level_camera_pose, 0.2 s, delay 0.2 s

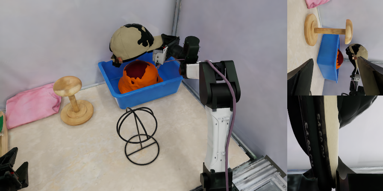R 87 445 847, -73 -11 67, 3 -99 -13, 9. L -407 573 295, -34 15 93, -5 -99 14, 69. Camera 736, 0 70 71, 100 1 0
R522611462427489567503401487009 L398643324466515593495401514069

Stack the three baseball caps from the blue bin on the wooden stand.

R521590457432481571511402484000 L398643324466515593494401514070
